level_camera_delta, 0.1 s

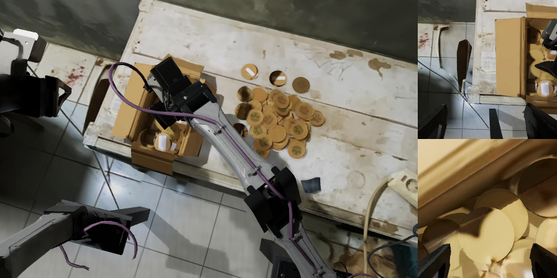R -123 722 248, -40 89 22, 71 15 69, 65. L -310 476 205, 12 88 47, 97 0 -24, 65. Camera 787, -1 98 21, 100 1 0

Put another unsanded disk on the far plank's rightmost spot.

R493508502501498502499 L500500500500500500499
